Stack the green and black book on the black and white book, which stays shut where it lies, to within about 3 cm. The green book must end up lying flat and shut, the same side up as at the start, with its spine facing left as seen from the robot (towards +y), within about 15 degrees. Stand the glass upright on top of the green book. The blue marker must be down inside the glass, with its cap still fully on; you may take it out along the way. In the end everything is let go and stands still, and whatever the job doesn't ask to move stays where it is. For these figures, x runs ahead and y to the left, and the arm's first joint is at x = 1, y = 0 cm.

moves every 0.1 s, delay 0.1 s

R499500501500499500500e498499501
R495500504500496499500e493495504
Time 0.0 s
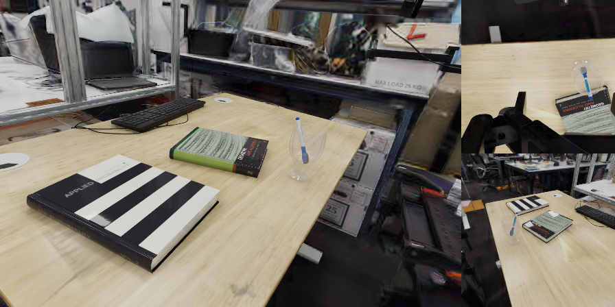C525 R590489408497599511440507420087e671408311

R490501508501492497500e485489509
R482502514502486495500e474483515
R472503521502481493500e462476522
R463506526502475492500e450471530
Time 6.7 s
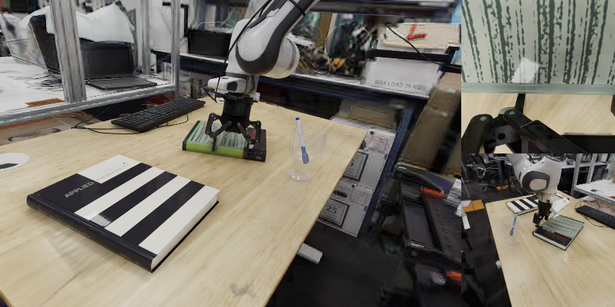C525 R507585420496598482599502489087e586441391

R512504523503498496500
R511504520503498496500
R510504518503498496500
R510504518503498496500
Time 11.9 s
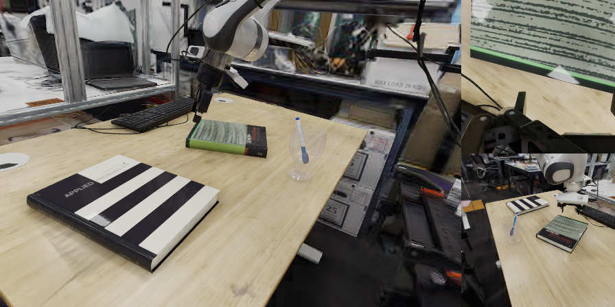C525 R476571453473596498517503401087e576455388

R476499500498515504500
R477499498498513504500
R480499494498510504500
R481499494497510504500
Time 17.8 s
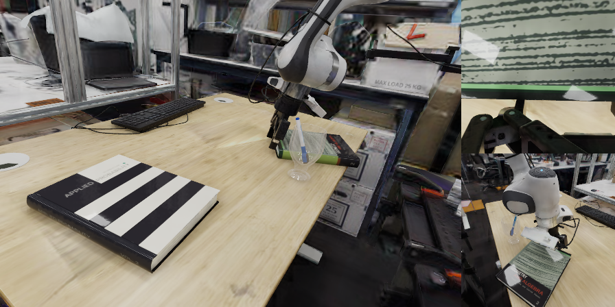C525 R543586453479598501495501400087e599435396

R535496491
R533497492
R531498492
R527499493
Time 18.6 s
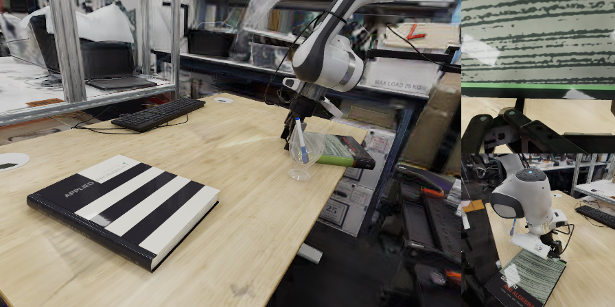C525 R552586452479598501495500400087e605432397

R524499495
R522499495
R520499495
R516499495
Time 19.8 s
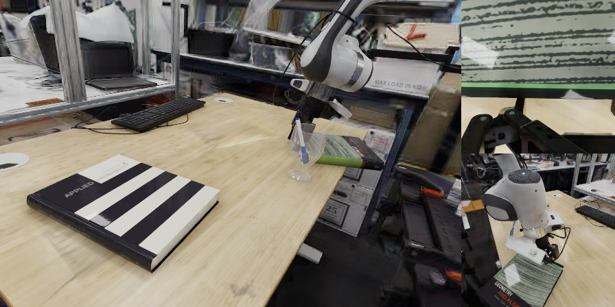C525 R558585451479598501497500400087e608430398

hold
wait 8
R492498500
R486496500
R481485500497500498500
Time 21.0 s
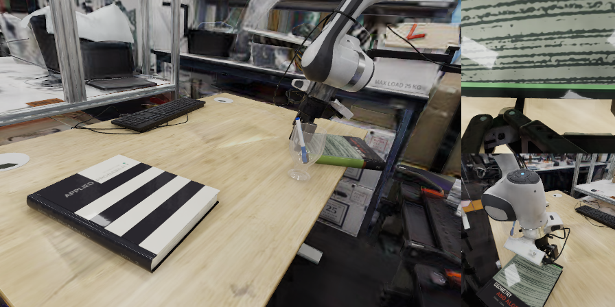C525 R559586450479598500497499400087e608430397

R476473502496501497500
R482460505494505498500
R489451507492507499500
R508455507490512502500
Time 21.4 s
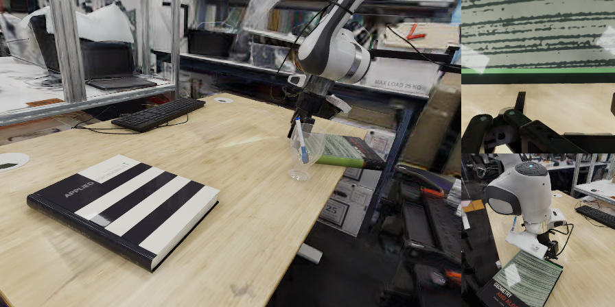C525 R557581448482598494497493400087e607427394

R523462507489515504500
R534474506488518507500
R540483503488518509500
R531488501491514508500
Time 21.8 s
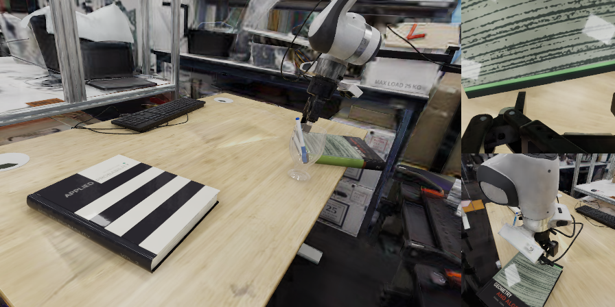C525 R565571450477596484482480404087e613421391

R529489501491514509500
R528488500491514509500
R519488501493512508500
R524487503493512508500
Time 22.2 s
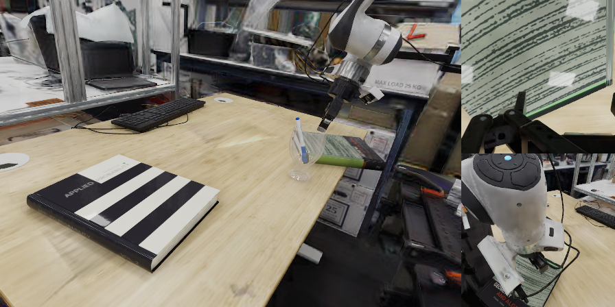C525 R578570449467592478470467410087e623420393

R528487503492514508500
R522487503494512507500
R527488504494513508500
R531488504493513509500
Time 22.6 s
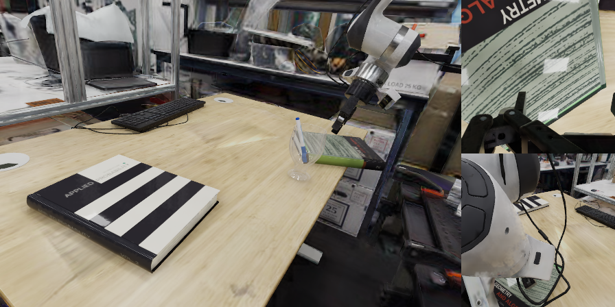C525 R588569448457587475461457419087e630419393

R527489504494512508500
R532490506494512510500
R535491506494513511500
R529493507495511510500
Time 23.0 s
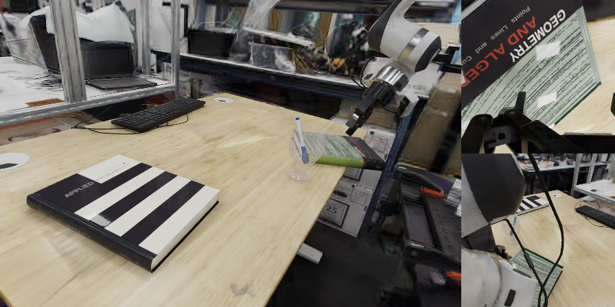C525 R598566447445580474455447428087e637419393

R532495508495512511500
R534498509495513512500
R528500510496511510500
R533502511495511512500
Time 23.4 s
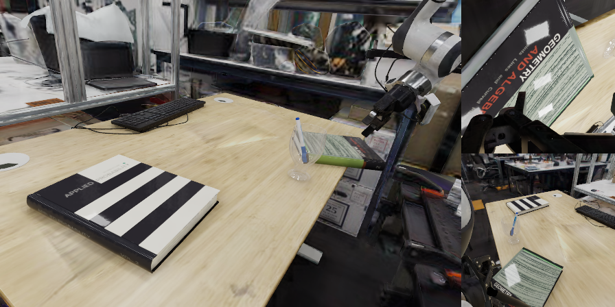C525 R609564446434571477453437438087e645419392

R536502513494512513500
R530503515495511511500
R535505516495512513500
R537507516493514515500
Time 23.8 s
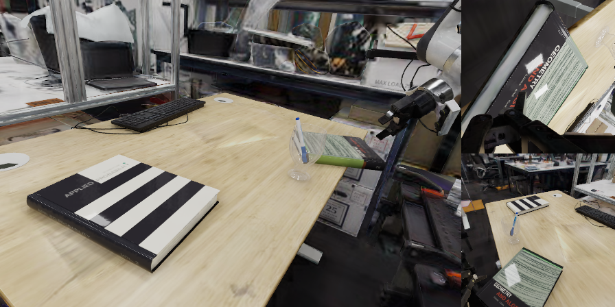C525 R620563445423562482454428448087e654422393

R528508515495510511500
R525514515493510513500
R519519515491510514500
R511526515489510517500
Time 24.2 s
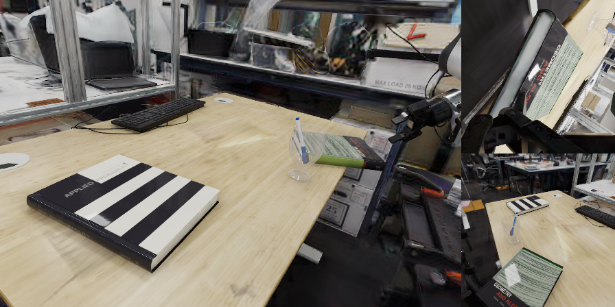C525 R629563446413548489460418458087e664429395

R507533515486511519500
R504539514484511520500
R503543514483510521500
R500542514483510520500
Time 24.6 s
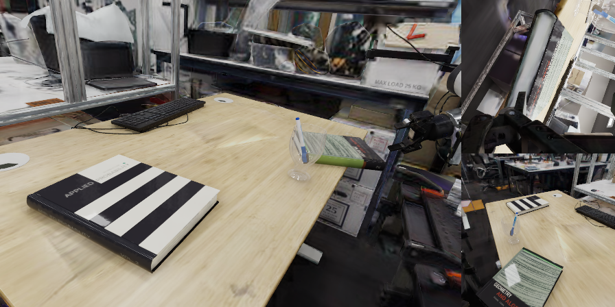C525 R631568446405531493472409470087e672441398

R498541515483509519500
R489535515484508517500
R481529515485506515500
R476521514488504511500
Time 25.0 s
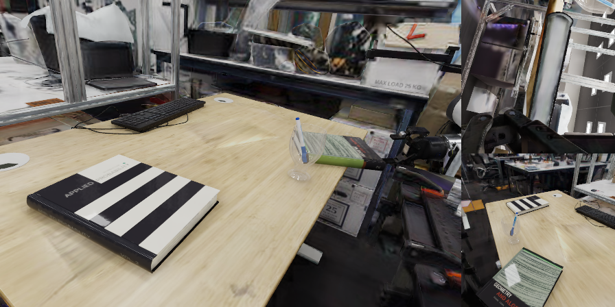C525 R629577446401512500488402485087e679458402

R475515513490502508500
R478511512491501505500
R482509511492501503500
R488508509493500502500
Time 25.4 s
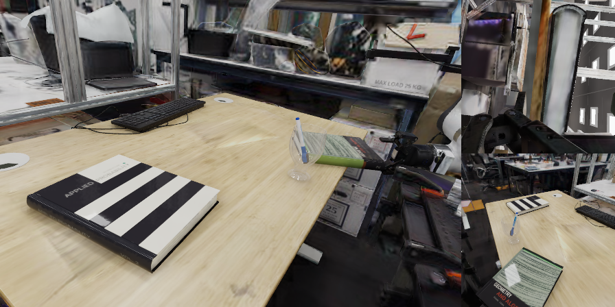C525 R622580448400503503497400492087e680466403

R489509508494500501500
R489510507494500501500
R488511506494500501500
R487511505494500501500
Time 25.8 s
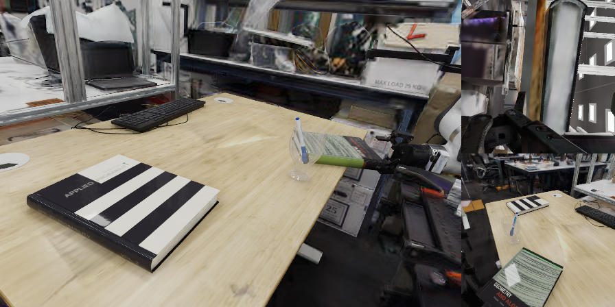C525 R619579449400501504499400494087e679467403

R486511505493500501500
R489511504494499500500
R492511504494499500500
R495510504495499499500
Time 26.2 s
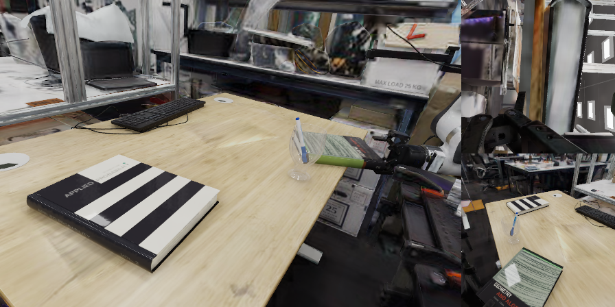C525 R617579449400499504501400496087e679468404

R496510504495499499500
R496510505496499499500
R496510504496499499500
R497510504496499499500
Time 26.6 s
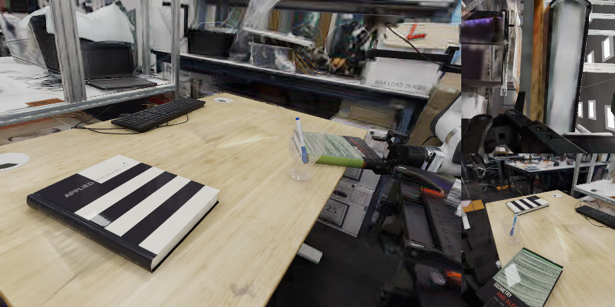C525 R616580449400499504501400497087e679468404

R497509504
R499508503
R500505502
R501503500
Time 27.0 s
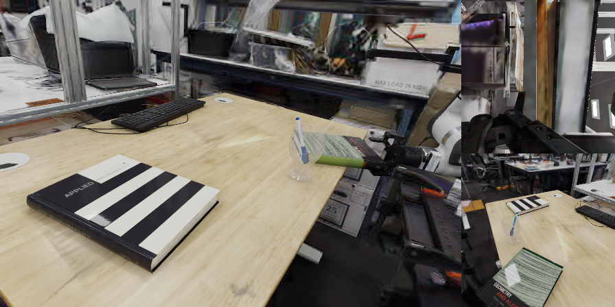C525 R615582450400499504501400501087e678470404

hold
R501499498
R501499498
R501498498
R501498498
R501498498
R501498498
R501498498
R501498498
R501498498501500500460
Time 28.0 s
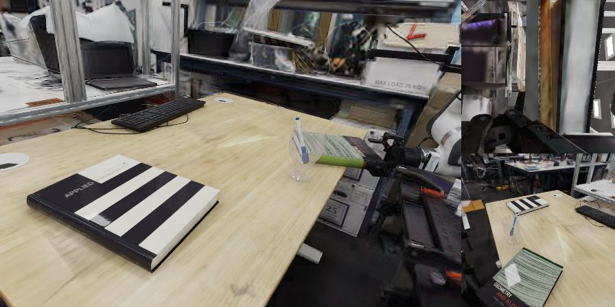C525 R616582450400500504500400501087e678471404

R500498498501500500460
R500498499501500500460
R499498499501500500460
R499498499501500500460
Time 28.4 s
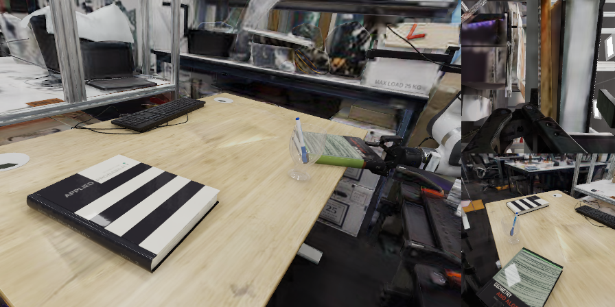C525 R616582450400500504500400501059e678471404

R499499499501500500460
R499499499500500499460
R500499499500500499467
R499499499500500499468
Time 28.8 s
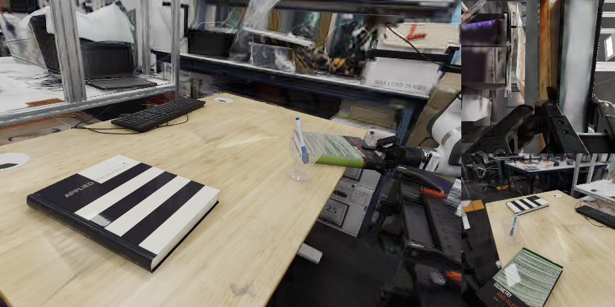C525 R616582450400499504501400500032e679471404

R499499499500500500468
hold
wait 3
R499489499
R499478499
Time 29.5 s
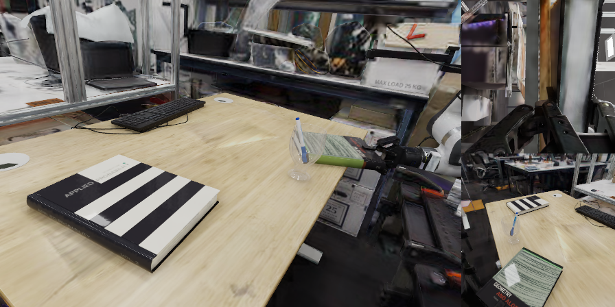C525 R616582450400500504500400500032e678470404

R497461500
R495446501
R492432501
R489420502500501504490
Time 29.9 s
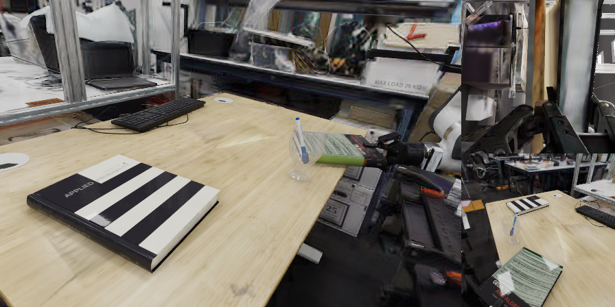C525 R615577449400505503495400500033e677462403

R488420504500501506490
R487421505499502508490
R490436507499503509490
R493451508498503509490
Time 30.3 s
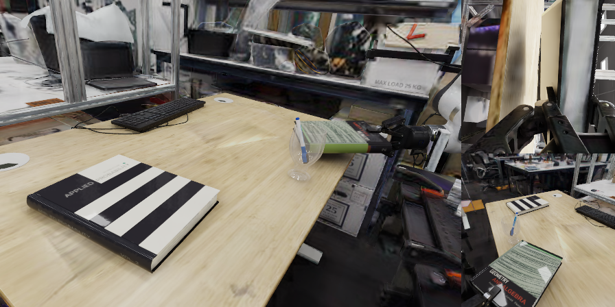C525 R613565448400508501492400498033e675450401

R496462509498504509490
R497468511498504510490
R497469513498504510490
R498468515498504510490
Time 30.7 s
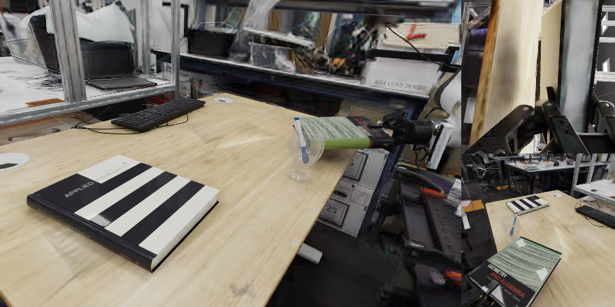C525 R612562447400509501491400499033e674446400

R499468514499503510490
R499471509500501509490
R499477503500500508490
R498485500500499506490
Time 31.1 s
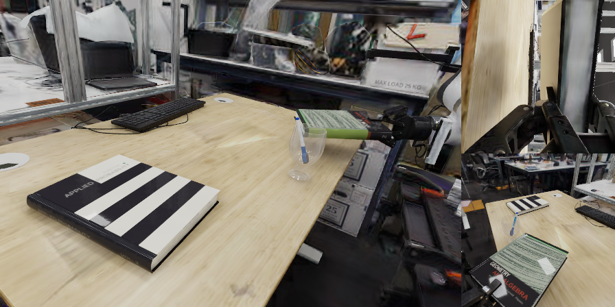C525 R613557450400504505496400500033e675445399

R497493499500499504490
R497499499
R497503500
R498504500
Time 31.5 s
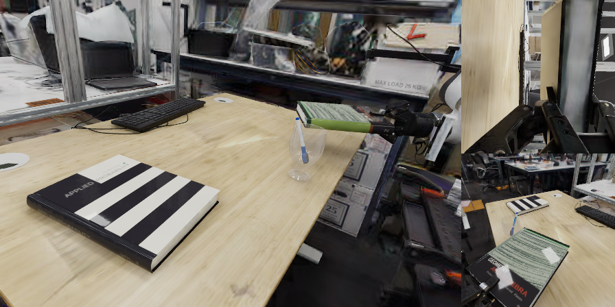C525 R612553450400500504500400500033e675444399

R499504500
R499504500
R499504500
R499504500
R500503501
R500502501
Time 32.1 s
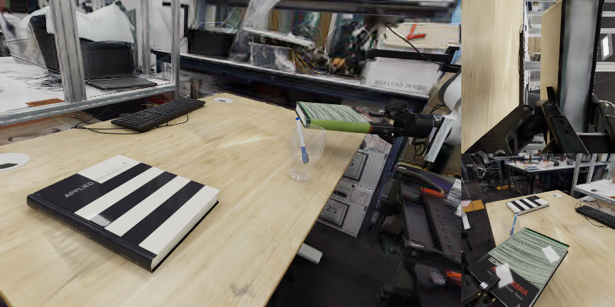C525 R612554450400499504501400500033e675445399

hold
hold
hold
hold
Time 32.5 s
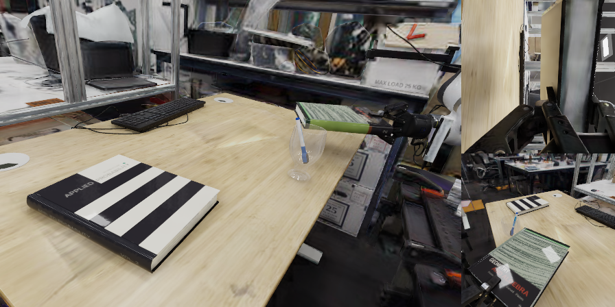C525 R612554450400499504501400500033e675445399

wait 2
R495489494500501501490
R490478490500502503490
R482461482501503505490
R475446476501505506490
R469432470502506507490
R467423465502507507490
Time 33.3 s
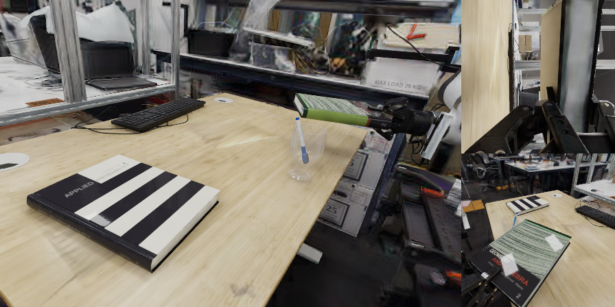C525 R606545447401492507508400500033e673440397

R477440470502505504490
R474445467501506503490
R470449466501506502490
R463456467501506502490
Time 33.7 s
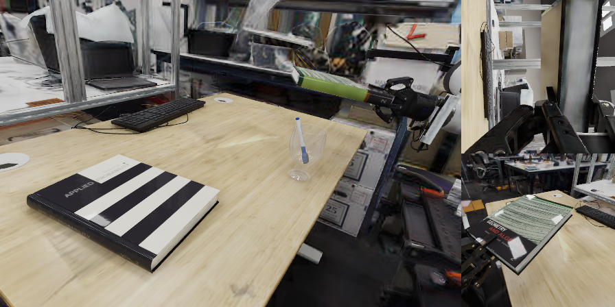C525 R599530442402485511515401499033e670429392

R458462466501505501490
R459470468501504499490
R458480469501503497490
R457489471501502495490
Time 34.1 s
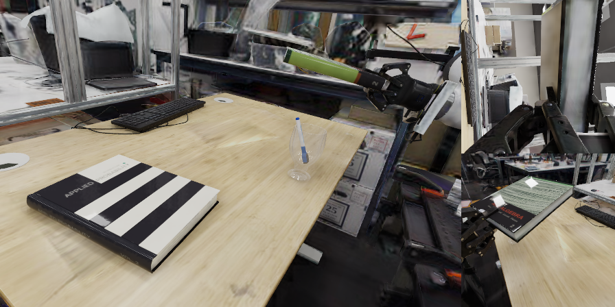C525 R587520435403480516520402498033e664421387

R454495472501502494490
R463500477501501494490
R462501477501500493490
R461502476501500493490
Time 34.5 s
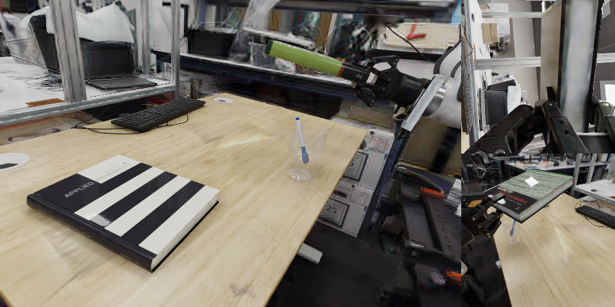C525 R574518429404480519520402498033e658417386

R457502476501500493490
R464502477501500494490
R463502475501499493490
R461502474501499493490
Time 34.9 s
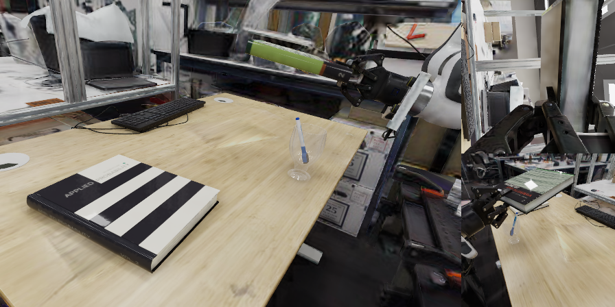C525 R564518426404482521518402498033e653416386

R458502473501499493490
R465502474501498493490
R463502472501497493490
R462502471502498492490
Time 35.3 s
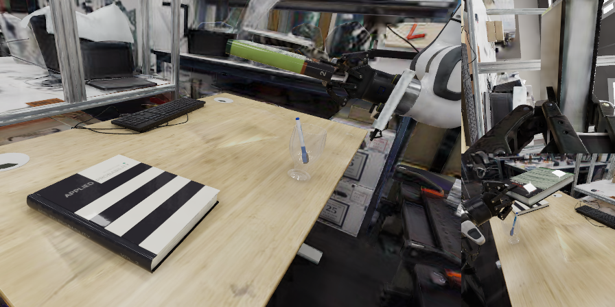C525 R553518422404484523517401499033e648414387

R458502469502498492490
R465502471502497492490
R464502468502496492490
R463502468501497491490
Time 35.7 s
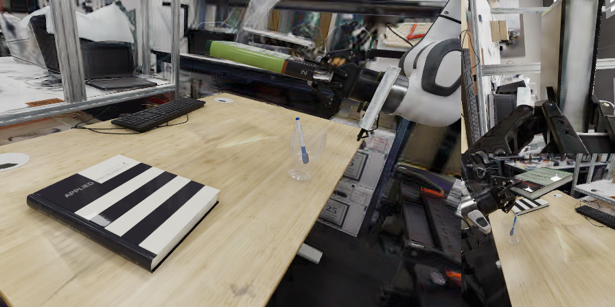C525 R542518417404487525514401499033e642413386

R459502467501497491490
R466501469502496492490
R464502466502495492490
R463503464502496491490
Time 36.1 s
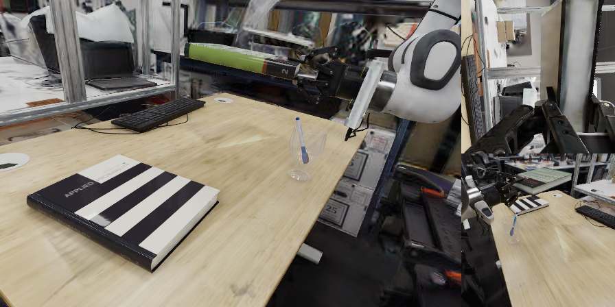C525 R531518412404491527510400501033e636412385

R460505463502497491490
R469503467502496492490e482492487
R470506462502495493490
R471510460502495493490
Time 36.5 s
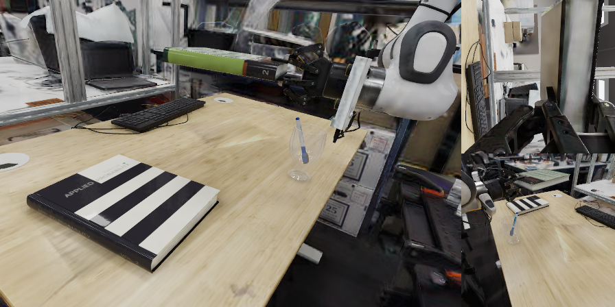C525 R521519404404496529505400501033e630411384

R470513460501496492490
R470518453501496493490
R470521448500496493490
R472523447500496494490
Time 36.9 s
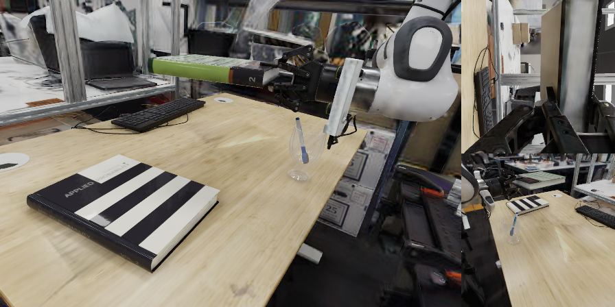C525 R515522398405500531500400501033e626412385

R474525446500496495490e490536538
R475525446500496496490e490543542
R475525448500497496490
R474525449499497497490
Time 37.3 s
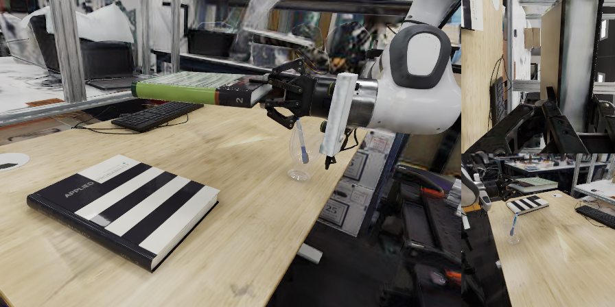C525 R511529386405506531494400502033e622420393

R473525447499497497490e484560542
R472523444500496498490e483564540
R472522441500495498490
R472523440499495498490
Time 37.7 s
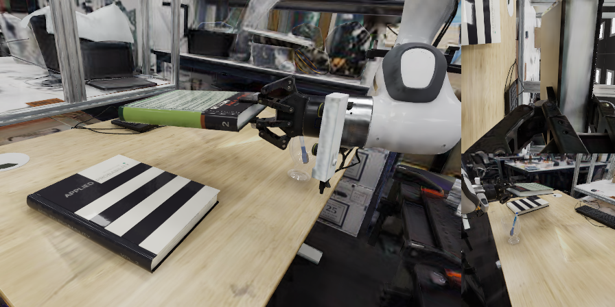C525 R506538377407511534490401503033e618433403

R473522438499495498490e478572527
R472521435500494498490e478575523
R473520434500494499490
R475517439499494499490
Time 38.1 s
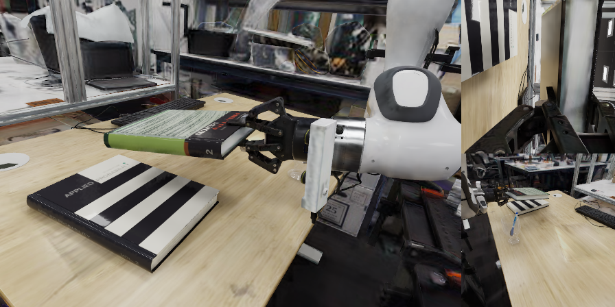C525 R502546367408515537486401505033e612450410

R477518442499493500490e481564507
R479515446500492500490e484556503
R481510449500491501490
R484500456501490503490
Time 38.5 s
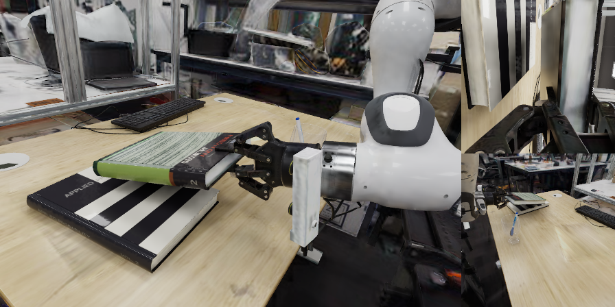C525 R498558359411520541481402507033e607468412

R486496459501489504490
R486492460502488505490e494519498
R487491460502487506490e494515498
R488492460502487505490
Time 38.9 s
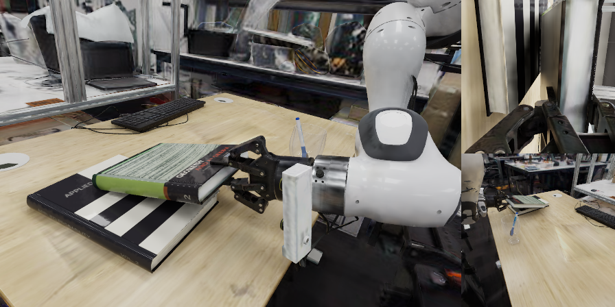C525 R497561358412521542480402508033e606475412

R490492460502487505490
R491493460502487504490
R491495460502487503490
R491497460501487503490
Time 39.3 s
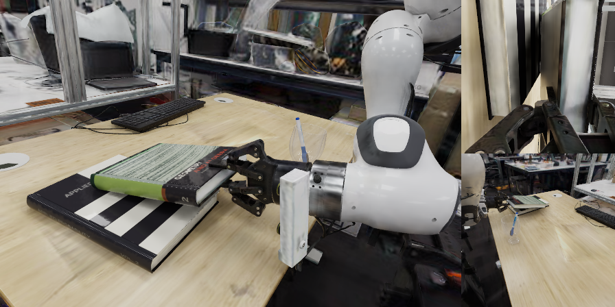C525 R497563358412519542483402508033e606478412

R491498460501487503490
R492497460501487502490
R492496460501487502490
R493495461501487502490
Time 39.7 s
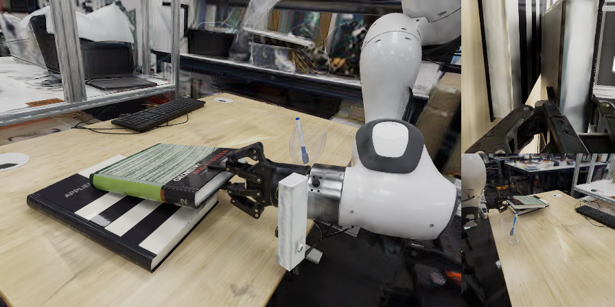C525 R496563358411518543483402508033e605480412

R493495461501487502490
R493495461501486502490
R493494462500487501490
R494493468500489501490
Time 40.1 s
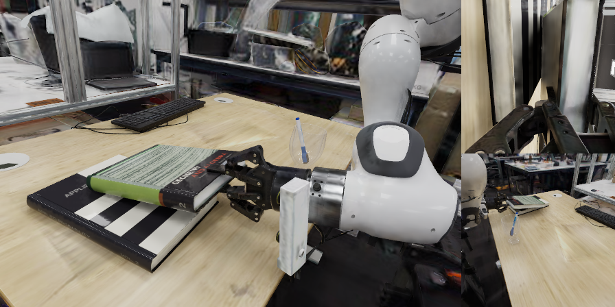C525 R496564355410518540483402506033e604480412

R495492479500492501490
R497492491500496501490
R498493500
R499493505
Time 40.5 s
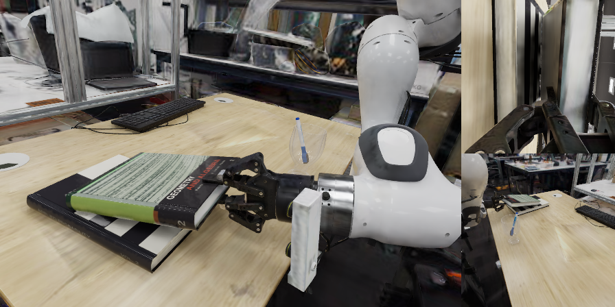C525 R495564346407518531483402505033e602480411

R499494506
R500495506
R501496504
R501498502
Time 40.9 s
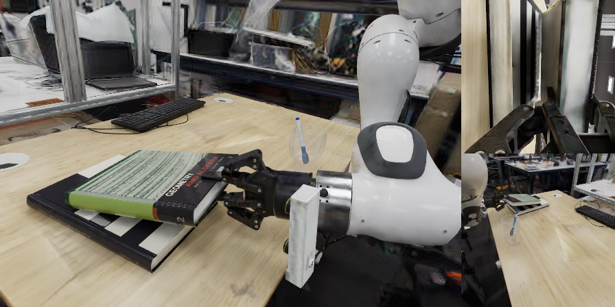C525 R494563348407517532484401505033e603480411

R502499500
R502499498
R501499498
R501499498
R501498499
R501498499
hold
